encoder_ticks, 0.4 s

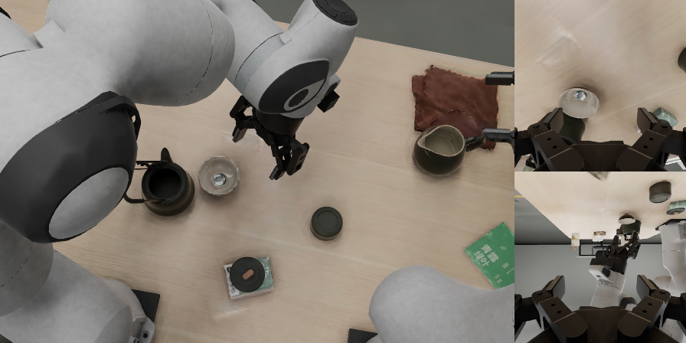R joints -44 13 7 -130 50 84 -16, 397 -304 233, 1 96 -28, -100 1 0, 85. L joints -21 7 -14 -141 4 123 -46, 306 37 106, -31 26 -91, -61 -79 -2, 85. Camera -57 -27 1050, 33 6 -94, 17 -99 0
1542,2195,2126,564,2613,3000,1870,85,1809,2123,1883,448,2089,3446,1521,85

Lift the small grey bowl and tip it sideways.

1542,2195,2126,564,2613,3000,1870,85,1830,2126,1903,412,2113,3495,1575,85
